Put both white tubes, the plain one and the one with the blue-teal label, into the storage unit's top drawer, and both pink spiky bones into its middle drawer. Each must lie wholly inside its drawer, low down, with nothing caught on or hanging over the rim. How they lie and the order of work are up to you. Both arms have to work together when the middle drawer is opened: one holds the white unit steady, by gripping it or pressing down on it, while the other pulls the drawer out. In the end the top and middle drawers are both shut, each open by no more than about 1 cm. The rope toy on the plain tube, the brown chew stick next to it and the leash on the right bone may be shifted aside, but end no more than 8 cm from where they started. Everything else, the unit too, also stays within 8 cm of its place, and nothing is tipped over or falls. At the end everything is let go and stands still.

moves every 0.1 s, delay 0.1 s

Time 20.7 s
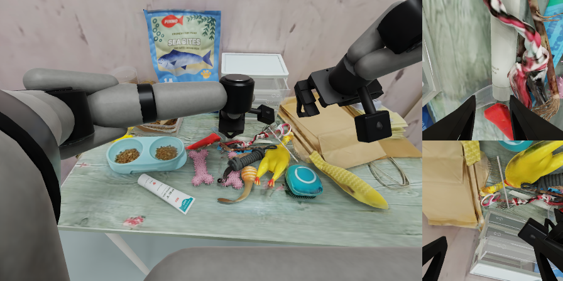C546 R557567340503591542404514477089e609502258 L514610366502596526491526404034e448542303

L501512496
L501513497
L501515496
L501518495
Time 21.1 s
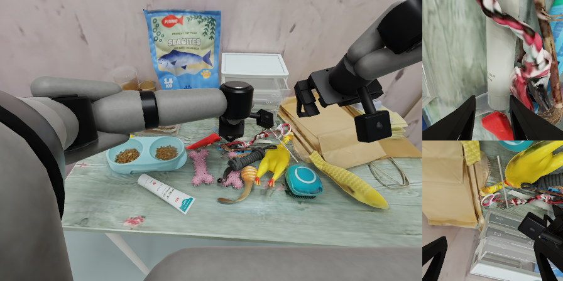C546 R557567340503591542404514477089e609502258 L515612366503596528491528404034e448544303

L500517494497499500494
L499514493497499500494
L499510493497500500488
L500507494498500500488
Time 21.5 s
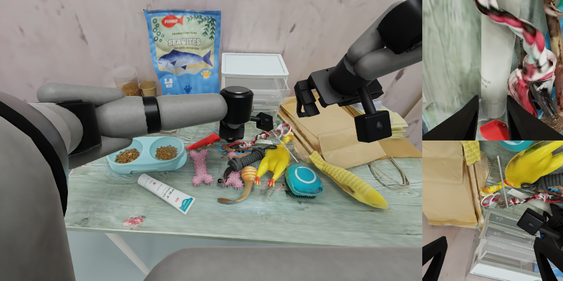C546 R557567340503591542404514477089e609502258 L515615366503596528491529405026e449546303

L500506495498500500488
L500506495498500500490
L499505495498500500491
L500505495498500500491
